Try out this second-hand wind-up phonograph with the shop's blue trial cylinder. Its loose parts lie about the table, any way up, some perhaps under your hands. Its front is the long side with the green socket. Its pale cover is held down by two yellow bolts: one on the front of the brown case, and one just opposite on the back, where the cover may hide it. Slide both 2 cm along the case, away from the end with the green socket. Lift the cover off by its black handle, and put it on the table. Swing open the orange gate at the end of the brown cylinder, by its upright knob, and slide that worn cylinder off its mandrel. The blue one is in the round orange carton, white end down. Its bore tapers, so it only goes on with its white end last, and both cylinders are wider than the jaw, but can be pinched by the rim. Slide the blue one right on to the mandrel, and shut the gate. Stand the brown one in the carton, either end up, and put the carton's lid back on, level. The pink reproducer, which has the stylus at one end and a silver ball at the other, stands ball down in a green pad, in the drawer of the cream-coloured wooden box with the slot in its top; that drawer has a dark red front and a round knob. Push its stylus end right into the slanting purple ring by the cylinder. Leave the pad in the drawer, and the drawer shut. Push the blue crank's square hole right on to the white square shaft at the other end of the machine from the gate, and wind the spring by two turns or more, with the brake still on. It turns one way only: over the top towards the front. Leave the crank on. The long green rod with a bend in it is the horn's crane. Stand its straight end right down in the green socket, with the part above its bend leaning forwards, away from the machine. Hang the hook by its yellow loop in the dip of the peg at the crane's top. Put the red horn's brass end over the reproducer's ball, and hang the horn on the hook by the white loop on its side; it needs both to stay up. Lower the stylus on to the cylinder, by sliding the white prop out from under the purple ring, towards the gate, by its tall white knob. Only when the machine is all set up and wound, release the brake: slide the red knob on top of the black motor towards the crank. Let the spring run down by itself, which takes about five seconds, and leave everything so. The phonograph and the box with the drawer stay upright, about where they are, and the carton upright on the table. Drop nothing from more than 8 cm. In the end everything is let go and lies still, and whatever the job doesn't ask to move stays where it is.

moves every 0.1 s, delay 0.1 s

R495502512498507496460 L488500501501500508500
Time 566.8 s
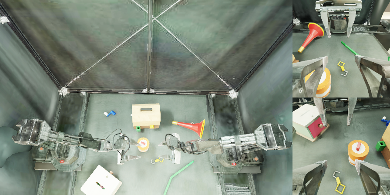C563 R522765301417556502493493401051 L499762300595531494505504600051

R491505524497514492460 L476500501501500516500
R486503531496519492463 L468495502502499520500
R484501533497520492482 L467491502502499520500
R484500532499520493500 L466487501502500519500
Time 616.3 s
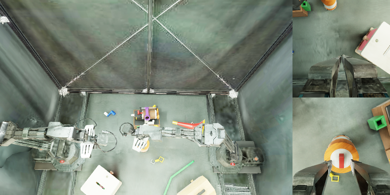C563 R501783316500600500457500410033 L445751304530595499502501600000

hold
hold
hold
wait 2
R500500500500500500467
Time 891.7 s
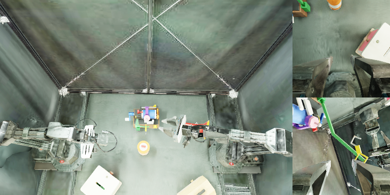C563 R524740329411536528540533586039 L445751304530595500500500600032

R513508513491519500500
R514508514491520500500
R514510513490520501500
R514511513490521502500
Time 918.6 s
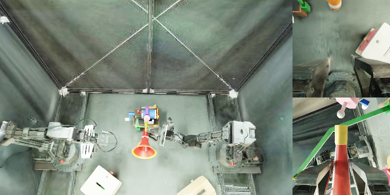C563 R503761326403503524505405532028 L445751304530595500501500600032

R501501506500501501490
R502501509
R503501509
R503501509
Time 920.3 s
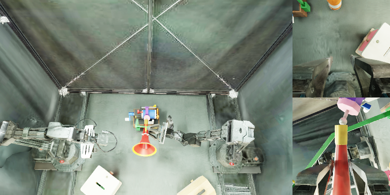C563 R503761329403501524507406533028 L445751304530595500501500600032

R500502510
R502503508500501500490
R503506508
R504505509499501499490
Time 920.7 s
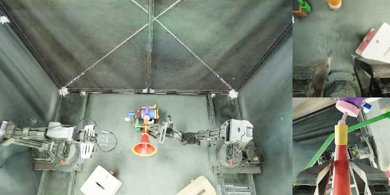C563 R503762329403501523507406532028 L445751304530595500500500600032

R504505508
R504504509
R504504509
R504504508
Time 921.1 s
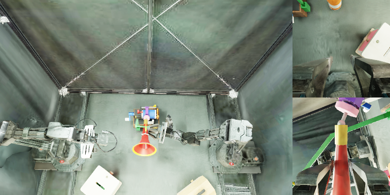C563 R503762329402500522507405532028 L445751304530595500500500600032

R500500500500500500490
R500500500
R499500498
R499499497
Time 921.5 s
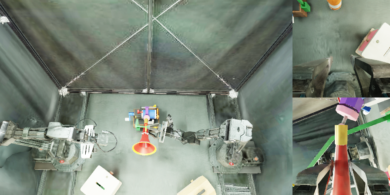C563 R503762330403501523507405532028 L445751304530595500500500600032

R499499497
R499499497
R499500497
R499500498502500500490
R500500497
R500501497503500500490
R500501498
R500501497
R500501498
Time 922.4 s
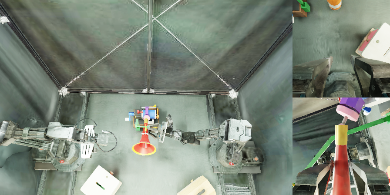C563 R503762330403500523507405530028 L445751304530595500500500600032

R500500497
R500500498
R500500497
hold
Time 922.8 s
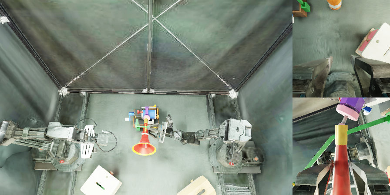C563 R503762330403500523507405529028 L445751304530595500500500600032

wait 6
R500501501
hold
R500501502
R500501502
R501502502
R500501502
R500501503
R500502502
R500502503
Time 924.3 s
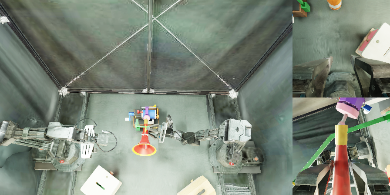C563 R503762329402500522507405529028 L445751304530595500500500600032

R500501503
R500501502
R500500500
hold
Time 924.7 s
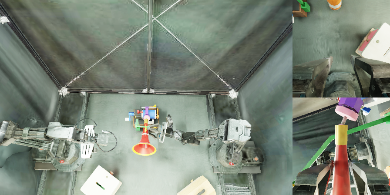C563 R503763330403500522506405529028 L445751304530595500500500600032

hold
R500499501500500501514
R500500501500500500514
R500500500500500500511
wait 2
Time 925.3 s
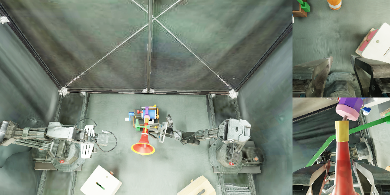C563 R503763330403500522507405529040 L445751304530595500500500600032

hold
hold
hold
hold
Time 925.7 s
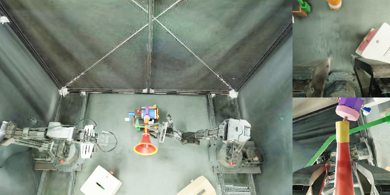C563 R503763330403500522507405529040 L445751304530595500500500600032

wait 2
R506502497
R512503494
R523502492
R530498490
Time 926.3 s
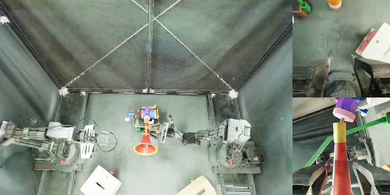C563 R506765330403501523506405530040 L445751304530595500500500600032

R525498494502504498460
R517501499504510495460
R509508505505514492475
R503513510504517491495
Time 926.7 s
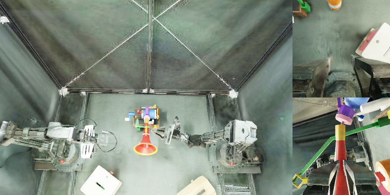C563 R513765329405504530505404526003 L445751304530595500501500600032

R501517516503519490500
R498518518502519490500
R497519518502519489500
R498518516502518490500
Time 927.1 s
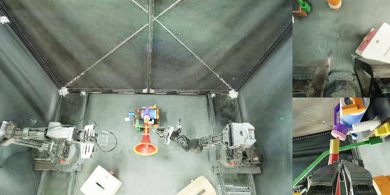C563 R513771335415513552498402521000 L445751304530595500501500600032

R498512510501513493500
R498511507500511494500
R498509507501510494500
R498509506501510494500
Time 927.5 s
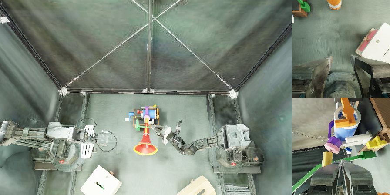C563 R513775340427520566493402521000 L445751304530595500501500600032

R499507503501508495500
R499506503501508496500
R499505504501508495500
R498505504501509495500
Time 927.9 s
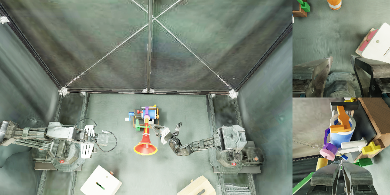C563 R513778342437523574489403521000 L445751304530595500501500600032

R499505503501509495500
R498503500501505497500
R498500499
R498500498
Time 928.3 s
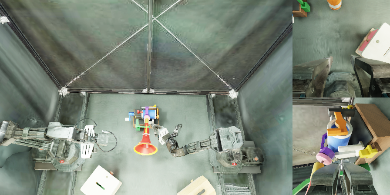C563 R513780344445526580487403523000 L445751304530595500501500600032

R498499498
R498499497
R498499497
R498499498
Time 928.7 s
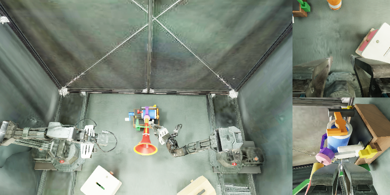C563 R513780344446526580486403522000 L445751304530595500501500600032

R499499499
hold
hold
R499501504
R498502509501501500500
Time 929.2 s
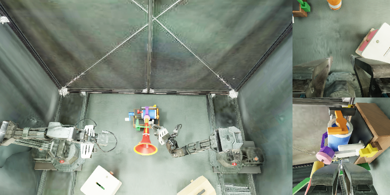C563 R513779343445526579486403521000 L445751304530595500501500600032

R499502510
R500501509
R500500505
R499501501
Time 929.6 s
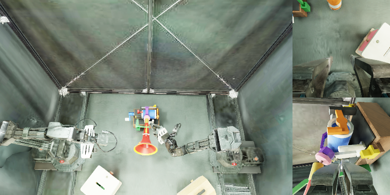C563 R512780345445525580486403521000 L445751304530595500501500600032

R500500501
R501500502
R501500502
R501500502
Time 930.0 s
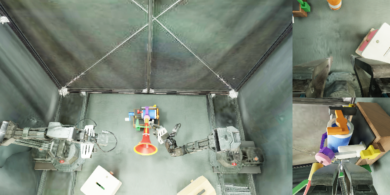C563 R512780345445525580486403521000 L445751304530595500501500600032

R500500505
R499501510
R496503513
R494504516
R497504512
R500504507
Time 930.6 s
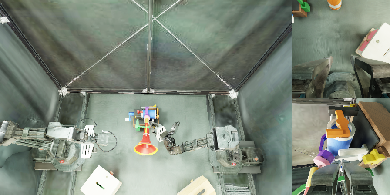C563 R510781348445525580486403520000 L445751304530595500501500600032

R503501503
R506499502
R509499502
R512499502
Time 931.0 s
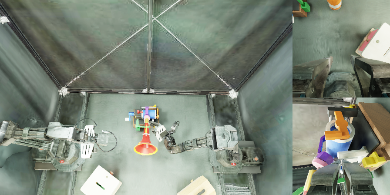C563 R511781349445525580485403520000 L445751304530595500501500600032

R513497503
R513496503
R513495503
R513496503
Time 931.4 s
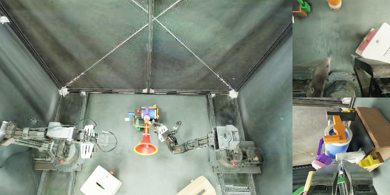C563 R513782348445525579485403520000 L445751304530595500501500600032

R511498504
R511497503
R512497504
R510497503
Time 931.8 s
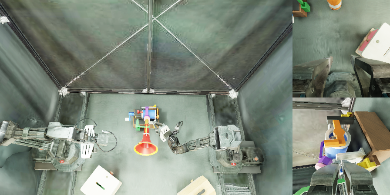C563 R516782348445525580485403520000 L445751304530595500501500600032

R508497502
R507499500
R507499500
R506499501
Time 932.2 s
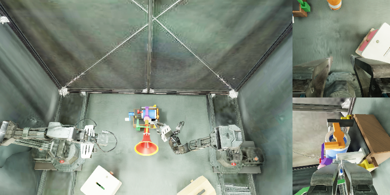C563 R517782348445525580485403520000 L445751304530595500501500600032

R505499501
R504499501
R504499501
R504499501
R504498502
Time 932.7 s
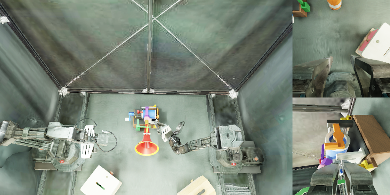C563 R518782348445525580486403520000 L445751304530595500501500600032

R503499501
hold
hold
hold
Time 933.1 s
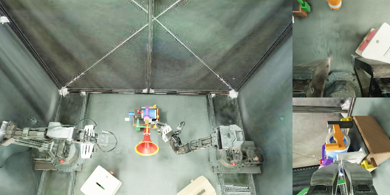C563 R519781348445525580486403521000 L445751304530595500501500600032

R504497492
R509495483
R510493480497495499500
R508492479495491499500
R503489486492486499500
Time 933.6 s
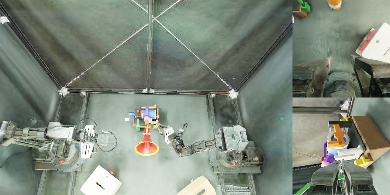C563 R522779344444527578486404523000 L445751304530595500501500600032

R498487490490482500500
R495482498488481501500
R493479503488481500500
R488475510488482497500
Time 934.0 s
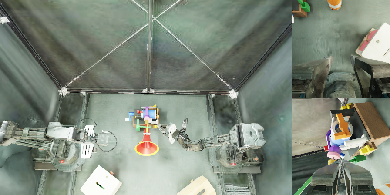C563 R521773341429535561483407533000 L445751304530595500501500600032

R485473514488482495500
R480474521489484491500
R477478524492485486500
R476486524493487482500
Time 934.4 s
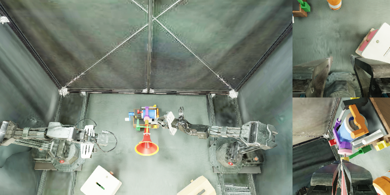C563 R516765346422548539469415543000 L445751304530595500501500600032

R475492524494490480500
R476502522496493478500
R478506520498495477500
R479509516499497476500
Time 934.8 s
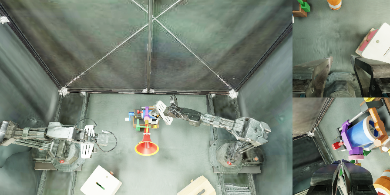C563 R509762354432568526446429545000 L445751304530595500501500600032

R480509515500499477500
R485506508501499485500
R487507504502499489500
R487508504501500491500
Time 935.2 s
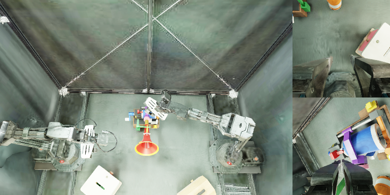C563 R504766358450583525430444545000 L445751304530595500501500600032

R488508504501501492500
R490507503501500495500
R491506503
R492505502
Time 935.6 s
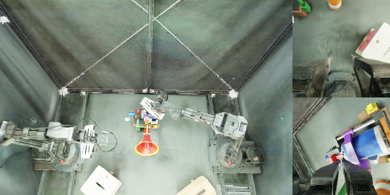C563 R502769359457587525426450545000 L445751304530595500501500600032

R491504502
R491504503
R491504502
R494501502
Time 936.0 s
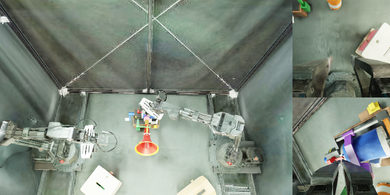C563 R500772360458587525425451545000 L445751304530595500501500600032

R494498501
R495497500
R495498500
R495497501
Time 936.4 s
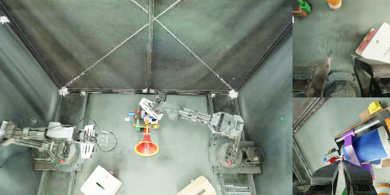C563 R500772360457587525425450545000 L445751304530595500501500600032

R496499499
R498499499
hold
hold
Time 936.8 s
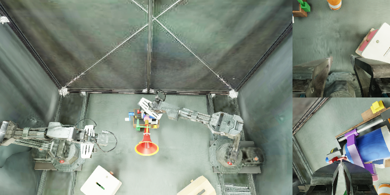C563 R499772360457587526426450544000 L445751304530595500501500600032

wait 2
R497499499
R494499497
R494500497
R496500498
R499500501
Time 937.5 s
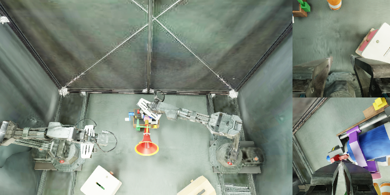C563 R497772359457587526426450544000 L445751304530595500501500600032

R501500504
R501500503
R501500503
R501500503
R501500503
R498500502
R496500500
R493500499
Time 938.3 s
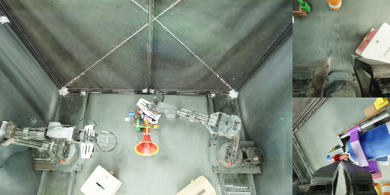C563 R497772359457587526425450544000 L445751304530595500501500600032

R492500500
R494500499
R493499499
R492500500
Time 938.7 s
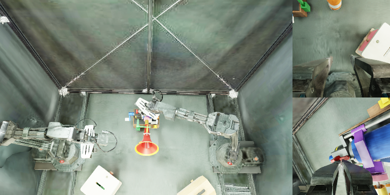C563 R495772360457587526426450544000 L445751304530595500501500600032

R494499499
R497500498
R498499497
R497498498
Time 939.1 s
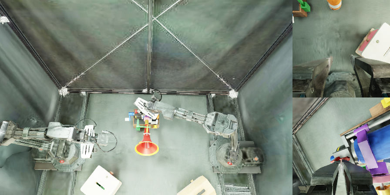C563 R494772361458587526425450544000 L445751304530595500501500600032

R498498498
R497498498
R497498498
R498499498
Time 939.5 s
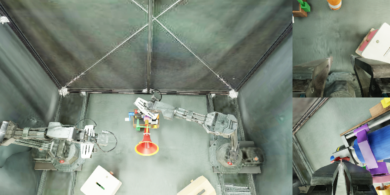C563 R494772361458587526425451545000 L445751304530595500501500600032

R498498498
R498498498
R498498498
R498498498
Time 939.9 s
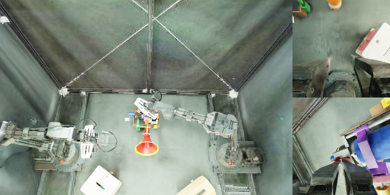C563 R494772361458587526425451545000 L445751304530595500501500600032

R498498498
R498498498
R498498498
R498498498
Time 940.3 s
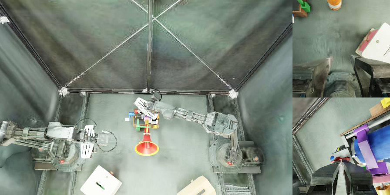C563 R494772361458587526425451545000 L445751304530595500501500600032

R502494497
R507490496
R512480493
R517469490
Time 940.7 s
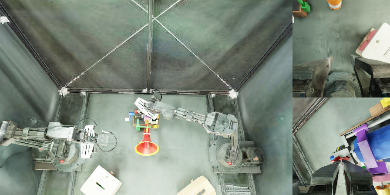C563 R494772360458587526425450545000 L445751304530595500501500600032

R523469488503493498540
R528473487505486496540
R534480485506481494534
R539485484506480492514
